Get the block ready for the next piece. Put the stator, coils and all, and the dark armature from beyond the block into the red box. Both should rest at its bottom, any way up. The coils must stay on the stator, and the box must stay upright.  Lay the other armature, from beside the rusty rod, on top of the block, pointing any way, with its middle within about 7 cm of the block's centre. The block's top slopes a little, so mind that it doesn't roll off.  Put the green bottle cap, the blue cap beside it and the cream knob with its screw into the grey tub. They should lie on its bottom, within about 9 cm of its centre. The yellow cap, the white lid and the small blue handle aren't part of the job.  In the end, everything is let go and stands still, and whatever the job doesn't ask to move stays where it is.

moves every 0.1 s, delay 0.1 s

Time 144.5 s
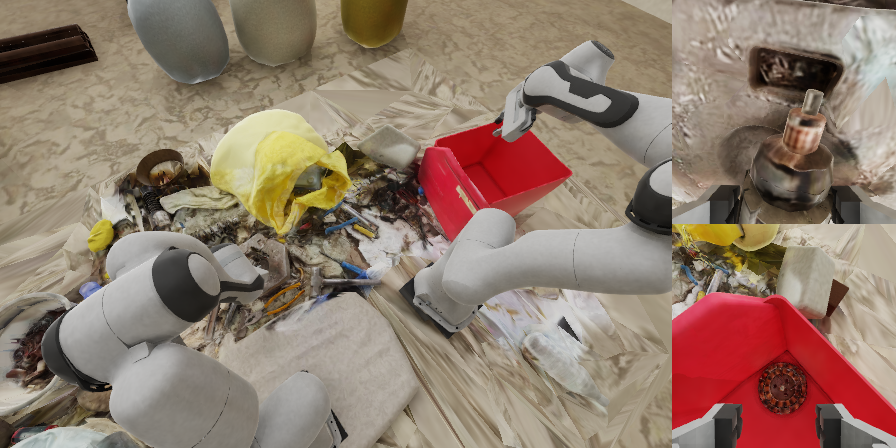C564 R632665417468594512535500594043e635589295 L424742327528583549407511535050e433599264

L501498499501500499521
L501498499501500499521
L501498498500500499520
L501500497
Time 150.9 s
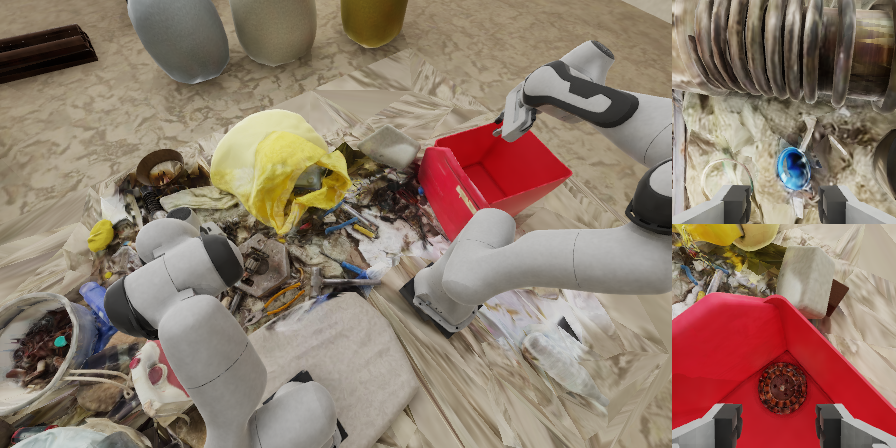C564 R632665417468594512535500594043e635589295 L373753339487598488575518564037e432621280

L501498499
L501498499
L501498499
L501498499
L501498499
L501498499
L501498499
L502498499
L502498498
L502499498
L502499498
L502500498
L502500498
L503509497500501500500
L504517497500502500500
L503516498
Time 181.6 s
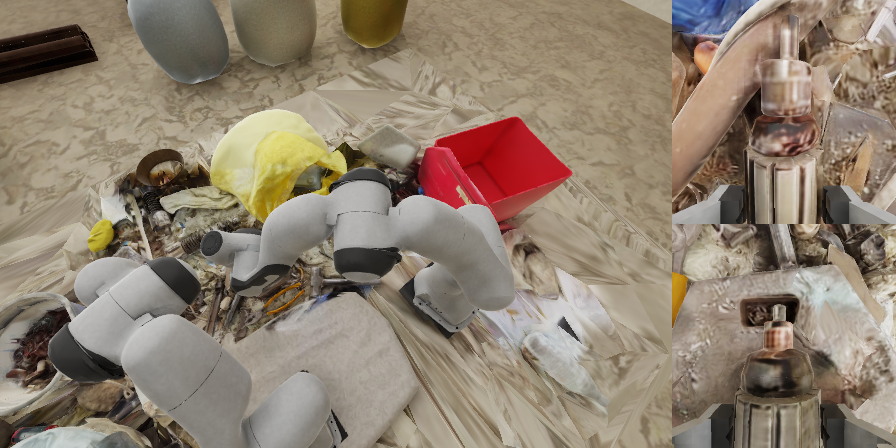C564 R425735326508599514415500552046e515614306 L347758291500598479513521597040e415621267

R520457502500501499490 L498500500
R526459502499502498490
R531460502499504498490
R526470501499503499490
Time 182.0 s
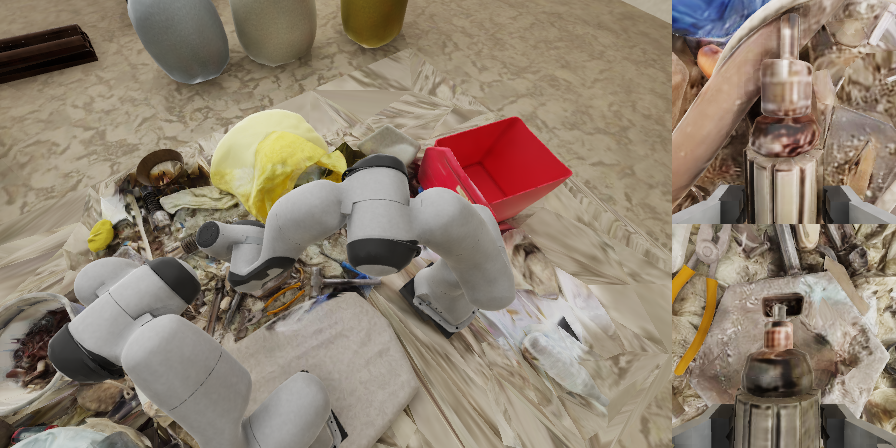C564 R430723327509599513416501554046e521604306 L346758291500598479513521597040e415621267

R527469500499504499490
R528468500498504500490
R530465500498505500490
R524471500498504500490
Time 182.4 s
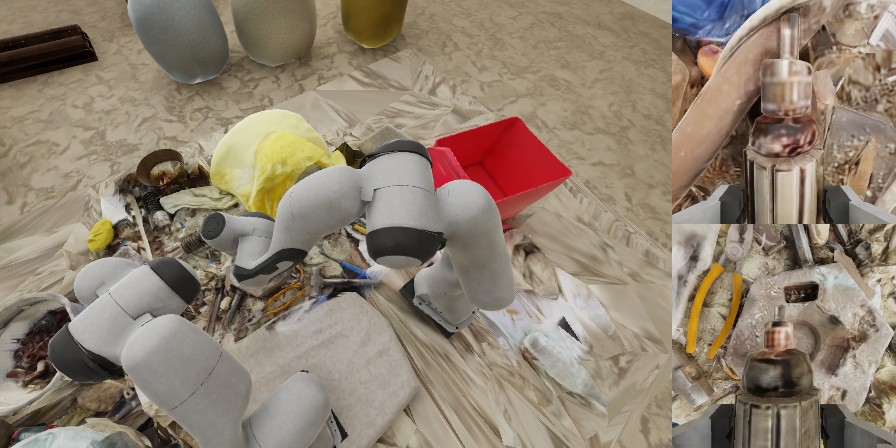C564 R437715327510599511418502557046e528596306 L346758291500598479513521597040e415621267

R526468500498504500490
R527467500498505500490
R529464500498505500490
R523470500498504500490
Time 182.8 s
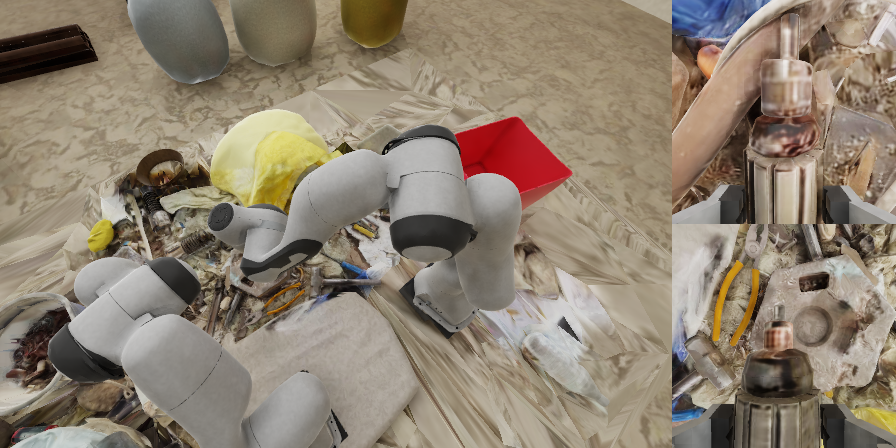C564 R446705327511599510420503560046e538588306 L346758291500598479513521597040e415621267

R525468502498504500490
R526468503497504501490
R529465505497505501490
R523471504497504501490
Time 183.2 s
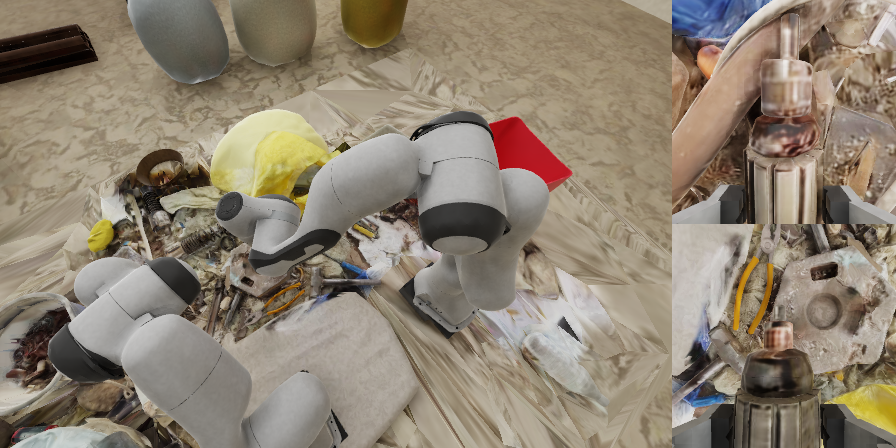C564 R455697328512599508423505563046e547582306 L346758291500598479513521597040e415621267

R525470506497505501490
R526470509497505501490
R527470510497505501490
R529469513497505501490
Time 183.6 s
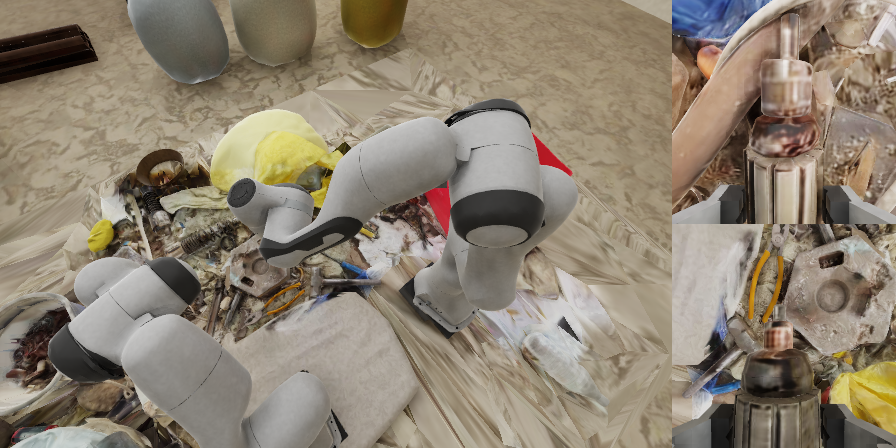C564 R464690330513599506426506566046e558577307 L346758291500598479513521597040e415621267

R530468516497506501490
R532468519497506502490
R533468522497506502490
R532469523498505502490
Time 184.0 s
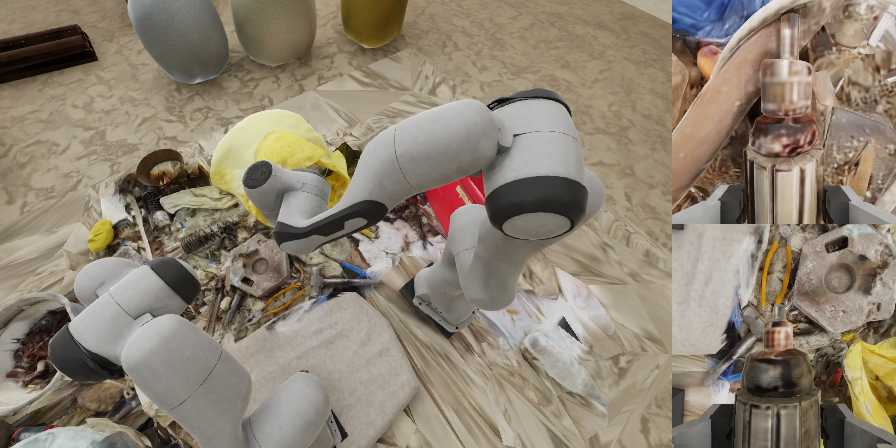C564 R474682334514599502430509571046e569574308 L346758291500598479513521597040e415621267

R532470525498504502490
R532470526499503502490
R531471527499503501490
R532471528499502501490
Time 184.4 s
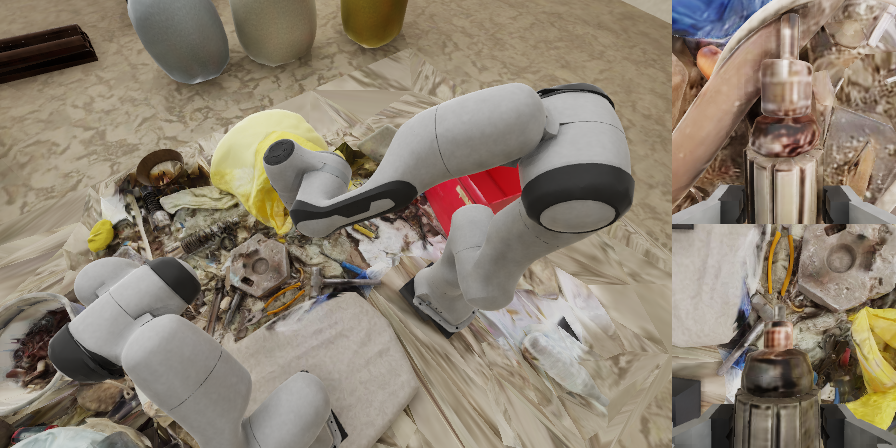C564 R486676340514599498435511575046e581572309 L346758291499598479513521597040e415621267

R532471529499502502490
R531471528499502502490
R532471528e535502490 L501494502
R533472528499501502490e534503488 L501488503
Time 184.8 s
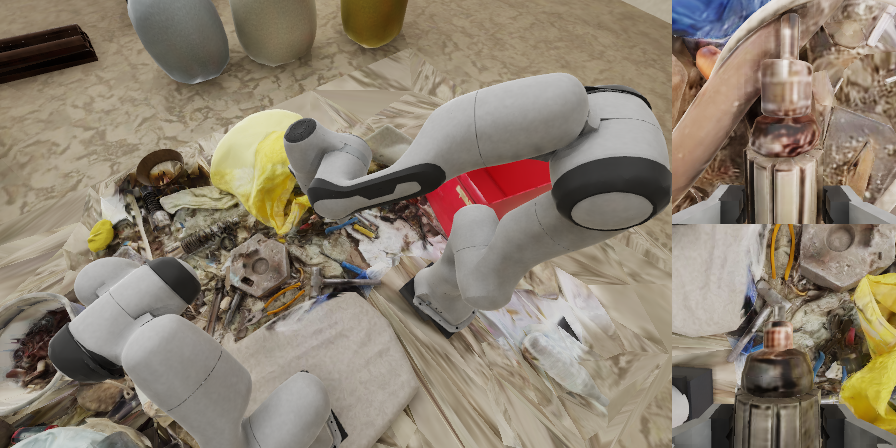C564 R497670347515599495439513579046e592572308 L346758291499598479513521597040e415621267

R533473528500501502490 L501482504
R535474527500501502490 L504469506
R536475526500501502490 L508456508
R535476525500501502490 L512446509
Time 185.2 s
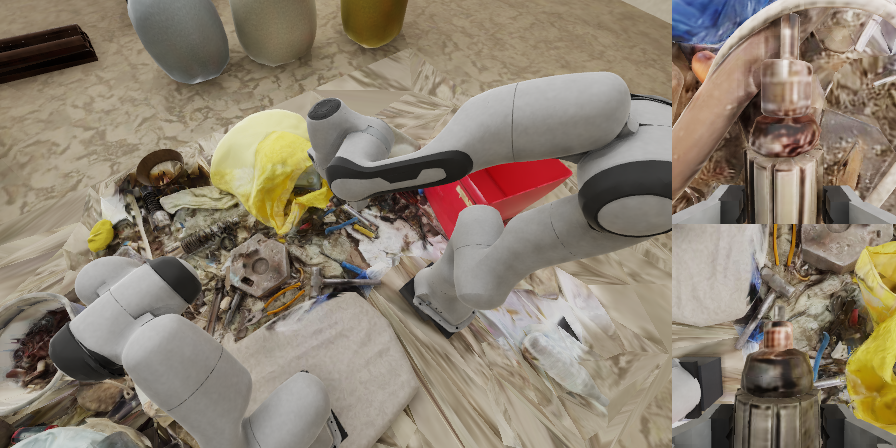C564 R509666353515599493443514581046e602574306 L346756294499598480514520597040e416619267

R537477525500501502490 L519446508500496499490
R539478526500501502490 L525451504501493499490
R539480525500502502490 L529459499501490499490
R540481525500503502490 L536466498501486498490
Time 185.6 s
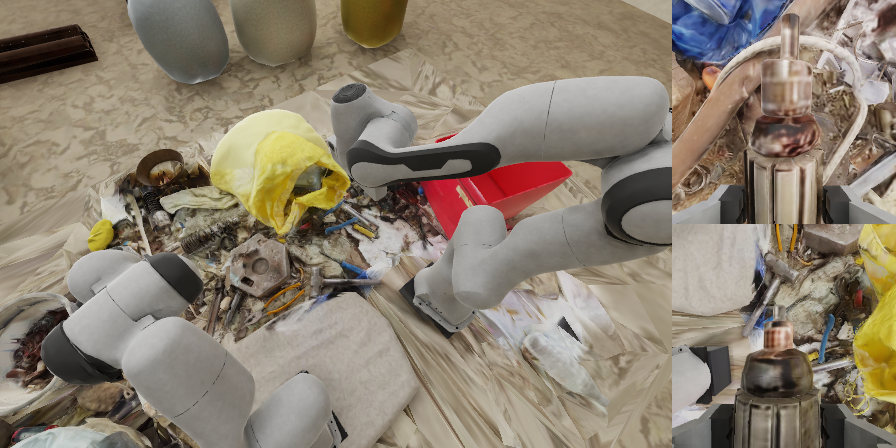C564 R520663358515598491446516583046e610576303 L348747299499598482513518598040e420614266

R541482524499503502490 L540470498502483497490
R540483524499503502490 L542471500503482497490
R541485523500503502490 L544472501503482497490
R542486523500503501490 L546471503503482497490
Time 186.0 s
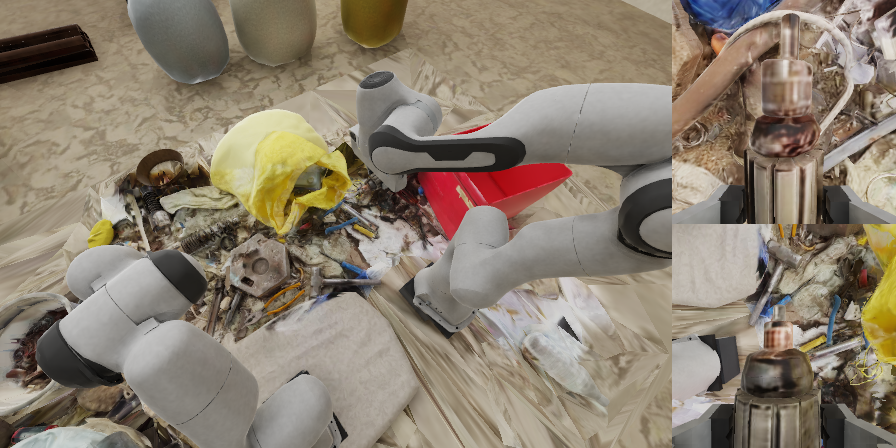C564 R534661363514598487452518586046e619579298 L357742302504599485497515599040e425608266

R542487522500502501490 L546471503503482497490
R543487522500502501490 L547471503504482497490
R544487523500502502490 L547471503504482497490
R544487523501502502490 L546472502504483497490
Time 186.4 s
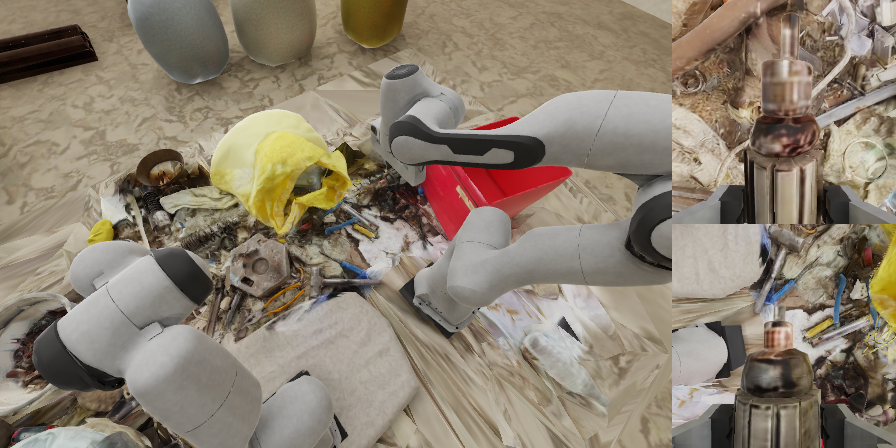C564 R548661367514598484456521587046e624582294 L368738306509599490481511598040e429603264

R545487523501503502490 L545472503504483498490
R546487522501503501490 L545473503504483499490
R545487522500503501490 L544473503504483499490
R546488522500503501490 L544474503505482499490
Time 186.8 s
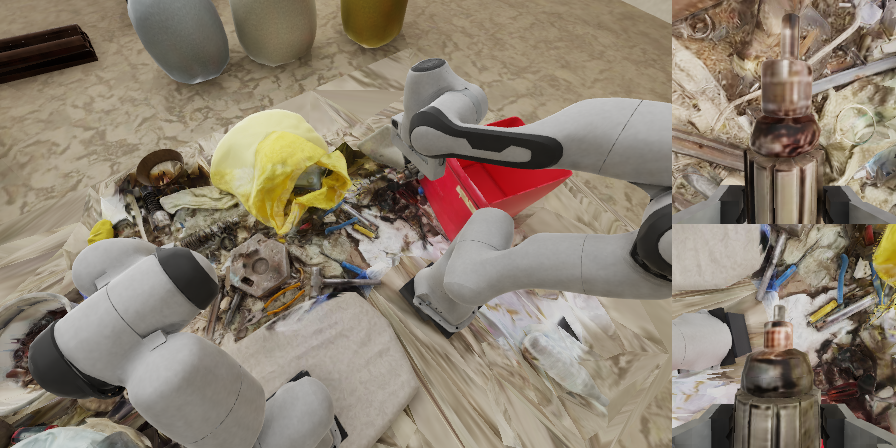C564 R561661371513597482460522589046e628585289 L379735309514599495467509594040e433598263

R547488523500503501490 L545474503505482499490
R547487523 L543474503505482499490
R547486524501503500490 L543475503505481499490
R548485524501503500490 L543476503505480499490
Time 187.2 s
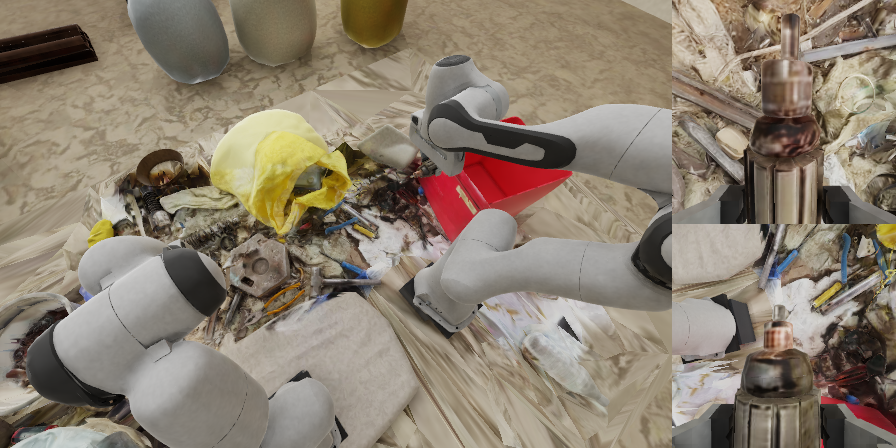C564 R574663374512597479464524590046e630587285 L389732313516599503452506587040e438594261

R549483525501503500490 L543479504505480499490
R551482527500503500490 L544481504504481499490
R551481527500503499490 L542482504504483499490
R553481528500504499490 L542485505503484499490
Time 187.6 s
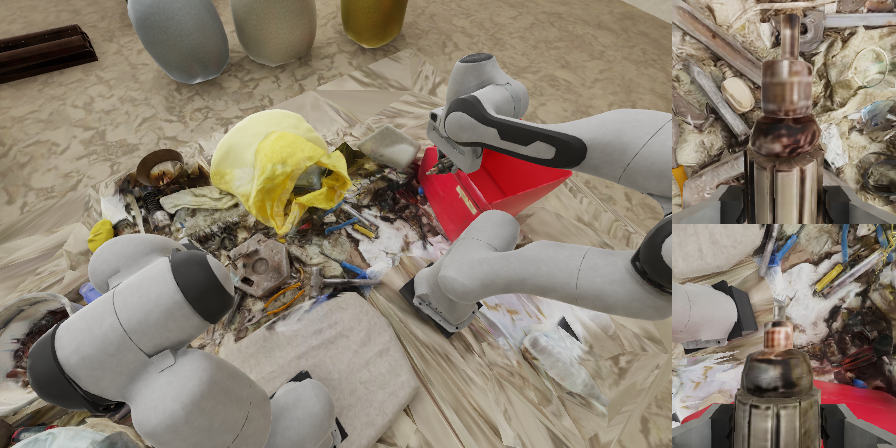C564 R587663377510597477468525591046e630588282 L400730318518598510437503577040e441591260

R554481528500504498490 L541487505503485500490
R553482528500504498490 L540489505503485500490
R555482528499503497490 L539492506504484500490
R556483529499503497490 L538495507504483499490
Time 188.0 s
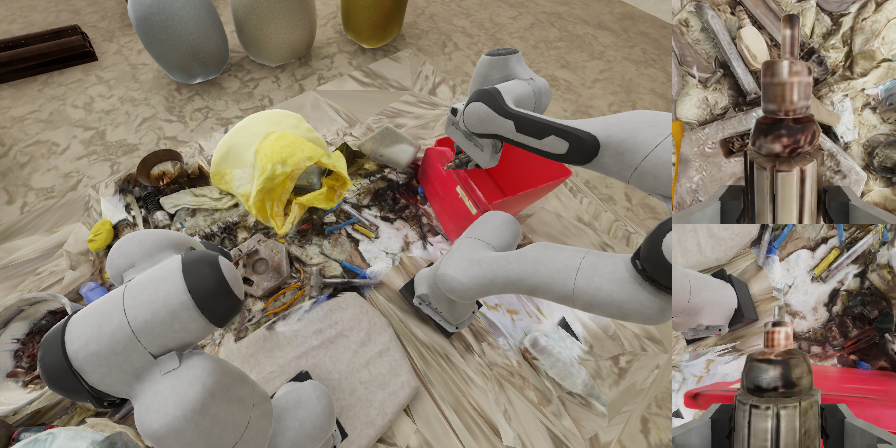C564 R600663381507597476472525593046e631589281 L411731322518597516427502568040e444590261

R556483529498503496490 L536497507504484500490
R557484530498504495490e473477521 L531500506503485500490
R559484530497504495490 L526503504502485500490
R559483530497504494490 L521505503502486500490
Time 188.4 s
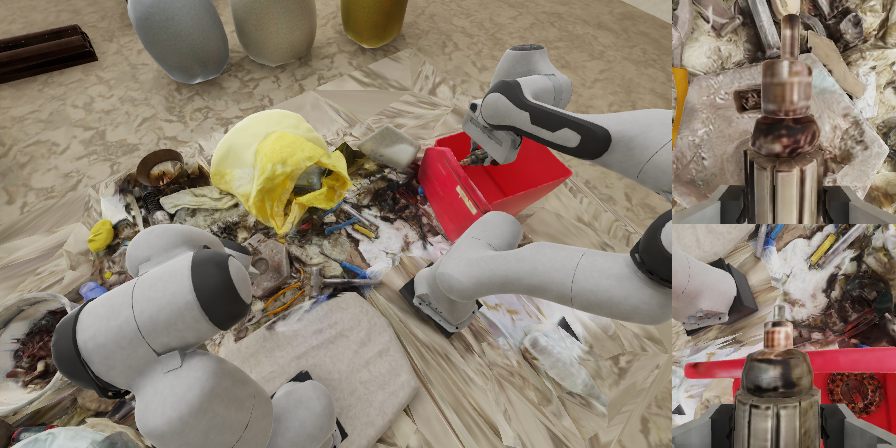C564 R613663384504597474476526594046e630588282 L422732327517596523418501557040e446591263

R560483531498503494490 L514508501501490500490
R561483531498503493490 L508510500501494501490
R560483531498503493490 L502511500501497501490
R560483532498503493490 L498511500
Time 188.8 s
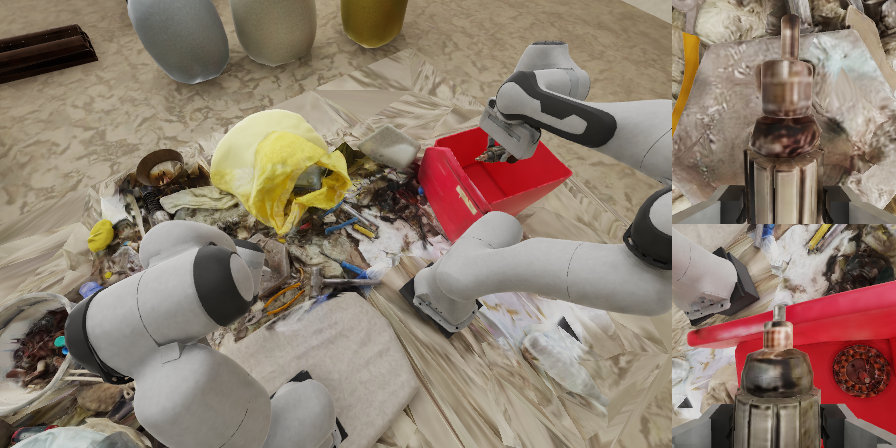C564 R627664387502596471481529594046e628585287 L427737327516596525413502550040e445594265

R560482534499503493490 L496511501
R558481534499503493490 L496511501
R556480534499503493490 L496507502
R552479532499502493490 L497503502
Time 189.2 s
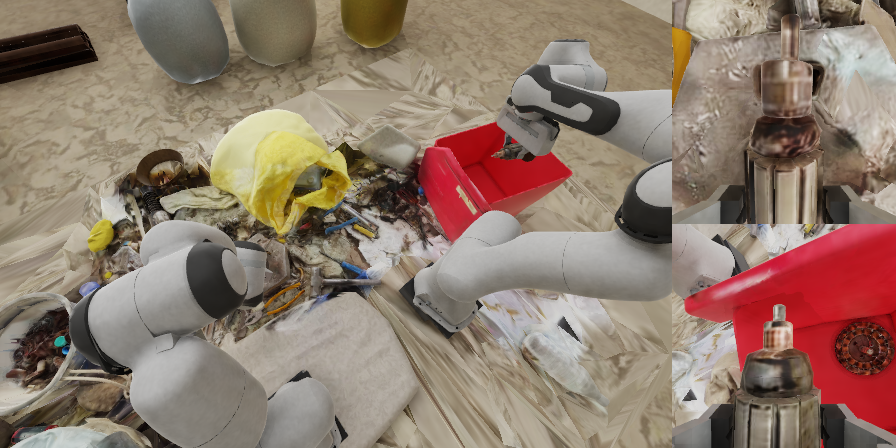C564 R641665391501595469486531594046e626583293 L427742326516595525413502549040e442597268

R547477531499502493490 L497499502
R540476529499502493490 L498497502
R533474526500501494490 L498495501
R528473525500501494490 L498495501
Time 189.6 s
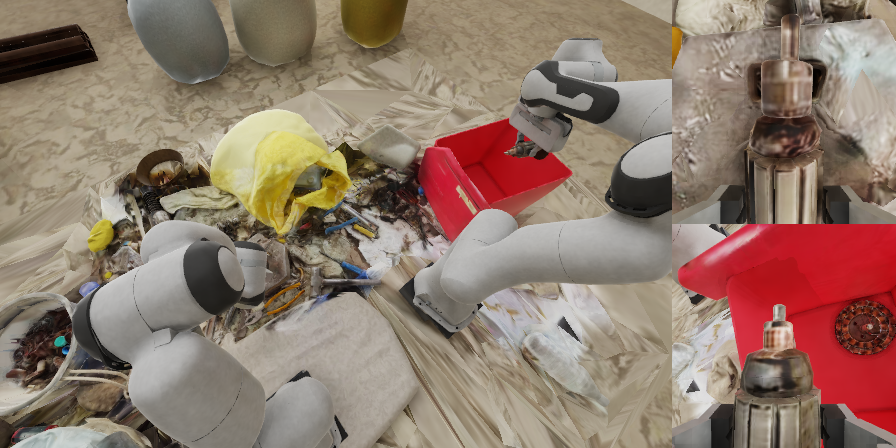C564 R650667394501595467488533594046e625582299 L426743327516595525413502549040e440599269

R525472523501501494490 L498495501
R524472521501500494490 L498496501
R523471520501500494490 L498496501
R523471520501500494490 L498496501
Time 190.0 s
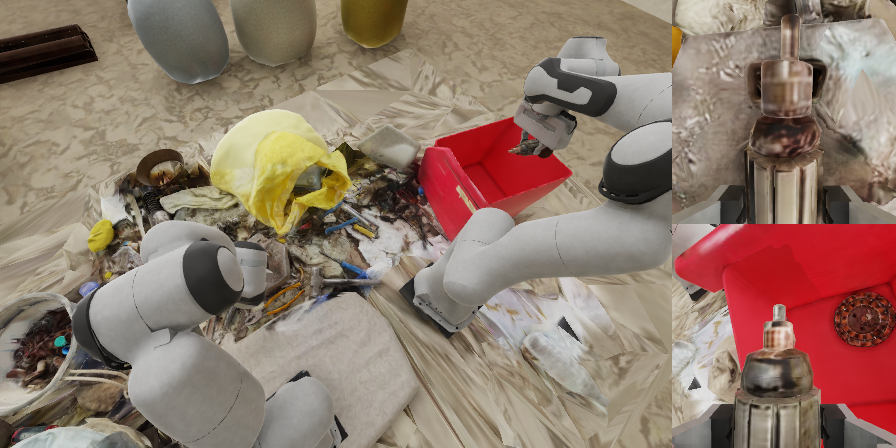C564 R655667396501594466490534594046e625582304 L426743327516595525413502549040e440599269

R522470519501500494490 L498497501
R522469519501500494490 L498497501
R519468518502500494490 L498497501
R516467516502500494490 L498497500
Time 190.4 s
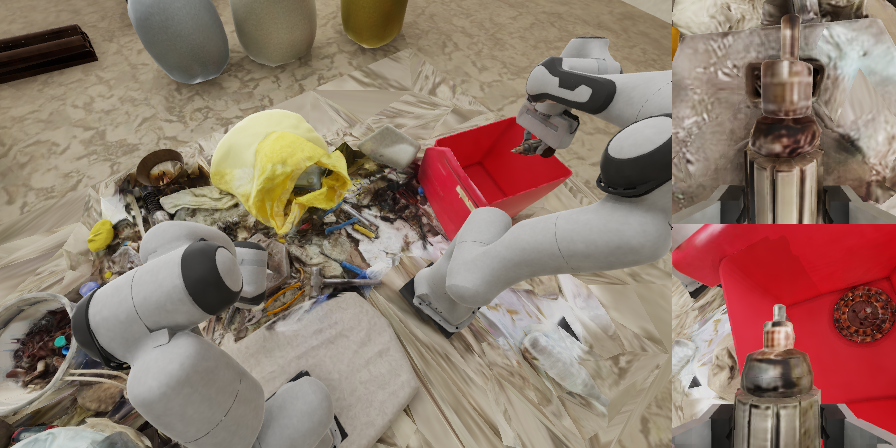C564 R658668398500594465491534593046e625582306 L426743327515595526413501549040e440599268

R514466515502499494490 L499497500
R513467514502499494490 L500498499
R512467514502499494490 L500498499
R512467514502499494490 L501498500
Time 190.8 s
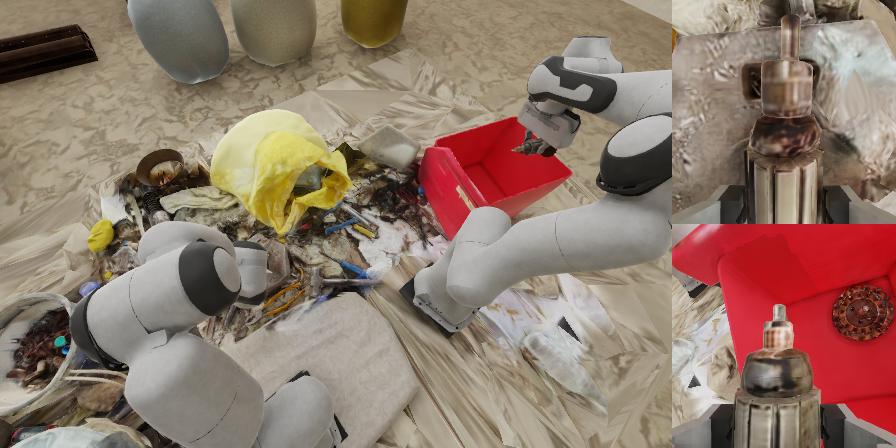C564 R658667398500594466491534594046e625582307 L426743327515595526413500549040e439599268

R512469512501499493490
R511475509500499493490
R507483504498500493490
R503492500497500495490
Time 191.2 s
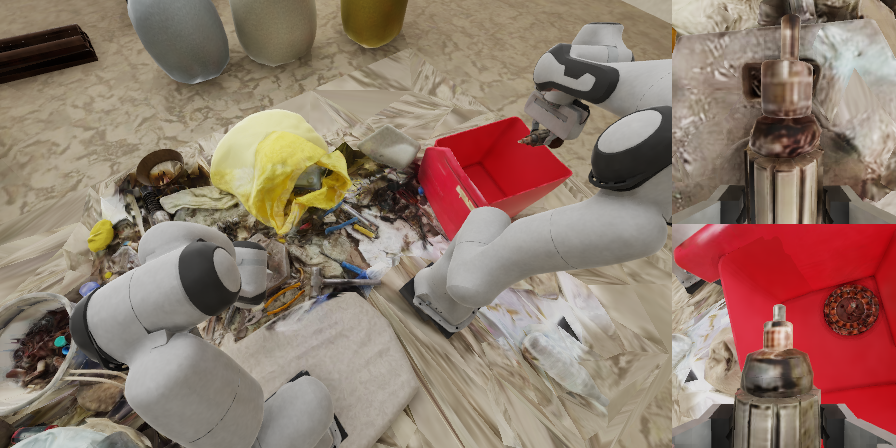C564 R661661402502595469491531595046e622580308 L426743327515595526413500549040e439599268

R501498498497500497490
R500501496
R501503497
R502503497
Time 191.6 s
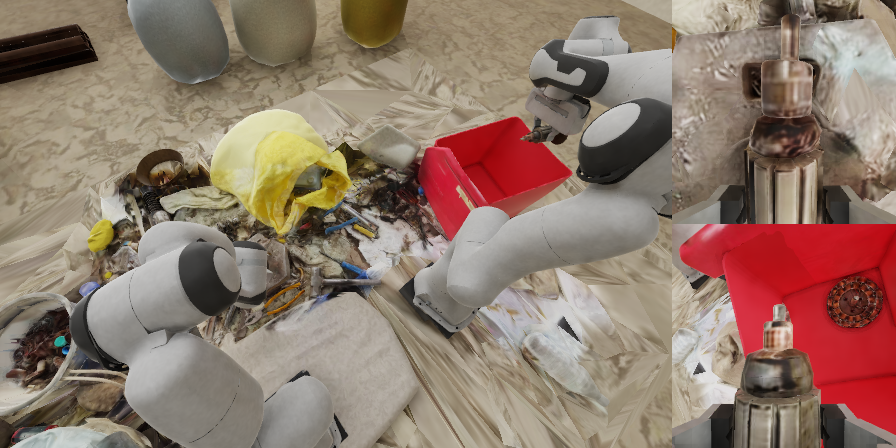C564 R661659402507594466492534594046e618579310 L426743327515595526413500549040e439599268

R501503498
R500503499
R498502501
R498502501
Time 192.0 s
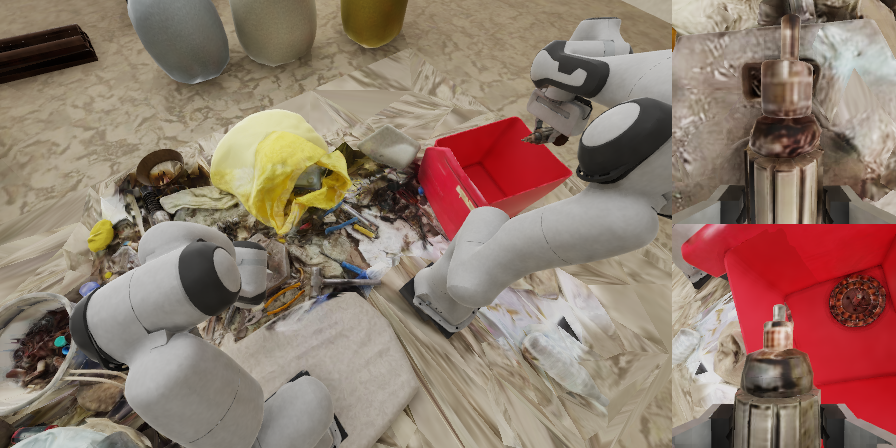C564 R662659401506594466492534594046e618579310 L426742328515595526413500549040e439599268

R498502501
R498502501
R498502501
R498502501 L501500498
R499502501 L501500498
R499501500 L500500498
L500500498
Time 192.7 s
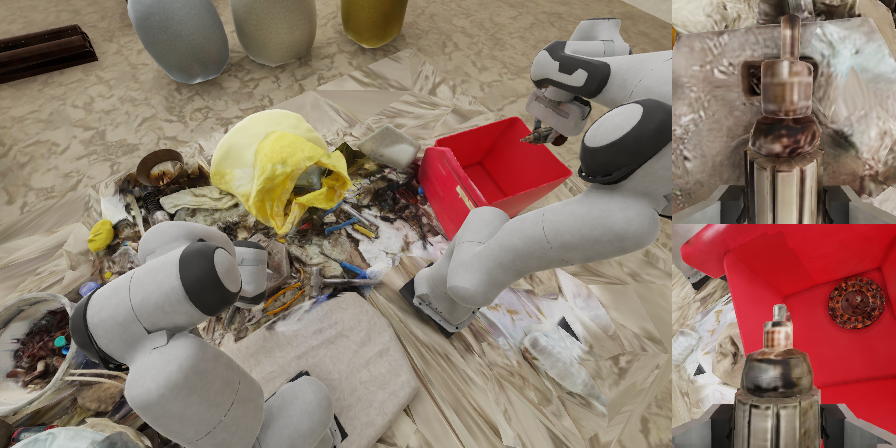C564 R661660401505594467492534594046e619579310 L426742328515595526413500550040e439599268

L500500498
L500500498
hold
hold
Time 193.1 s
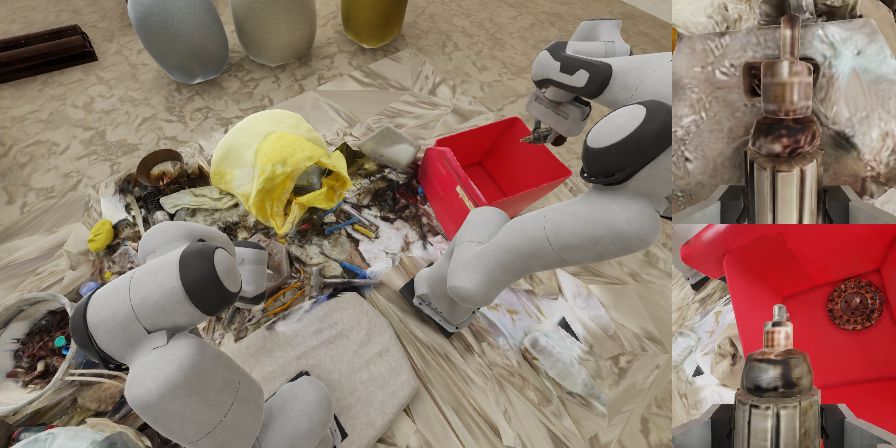C564 R661660401504594467491533594046e619579310 L426742327515595526413500550040e439599268

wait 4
R502500499
R502500499
R502500499
R501510500 L501500500500500500521
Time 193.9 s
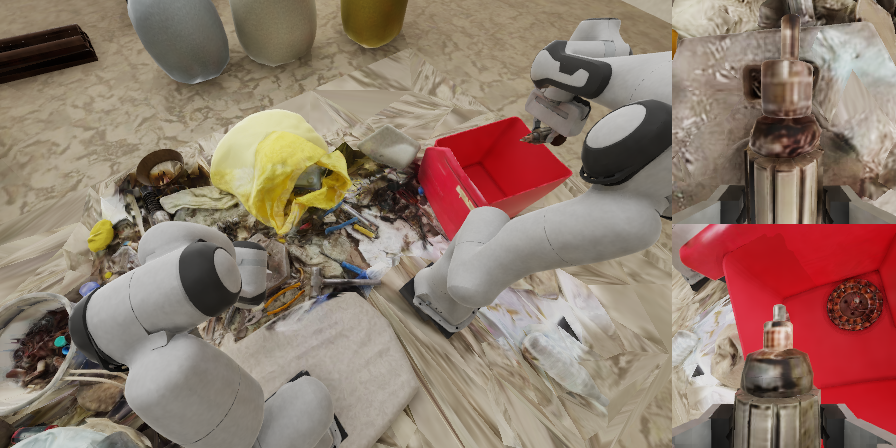C564 R661660401505594467492533594046e619579310 L426742327515595526413500549040e440598268

R501520501 L501500500500500500521
R500534502 L501499500500500500521
R500544505 L501500499499500499505
R498551508 L501493493
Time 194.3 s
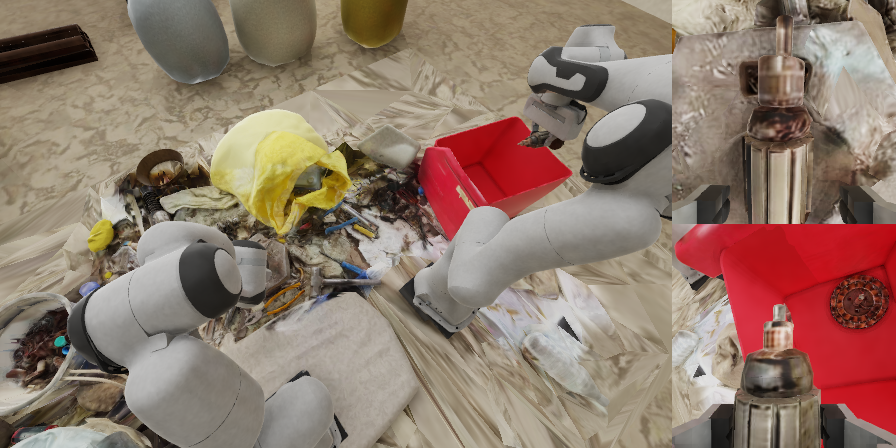C564 R661666400506594465493535593046e621580311 L425740328514595527413499549061e441597267

R497553510502498501490 L498485489
R496553510 L493478483
R497553510 L489474478
R497552509 L488481477498506501500
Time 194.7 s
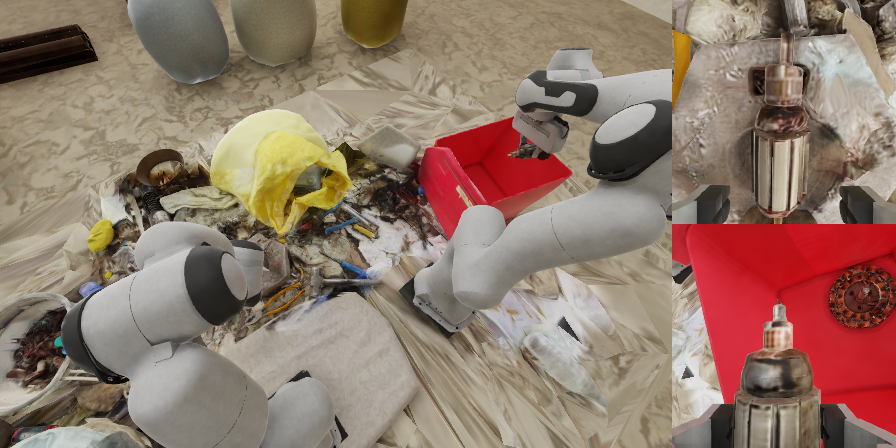C564 R661678401507594466492535593046e626583313 L424735326515595527412500548061e444593264

R498552508 L489489478497512502500
R498552507 L490498480497518504500
R498552507 L491505481496523505500
R497552506 L489509481496527506500
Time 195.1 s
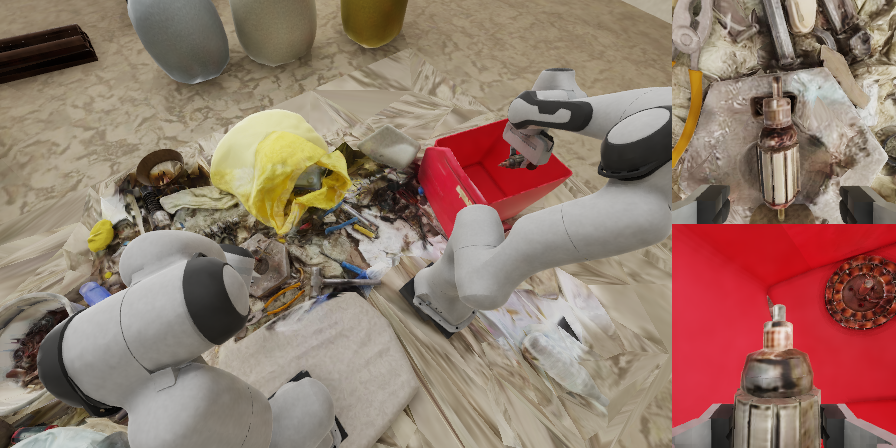C564 R661695402506594466491534594046e635590316 L420729320515596524419498559061e446588258

R497552505 L487512479496529506500
R496551505 L484513478497529506500
R496551504 L483513477497530505500
R496551504 L482514476497530505500
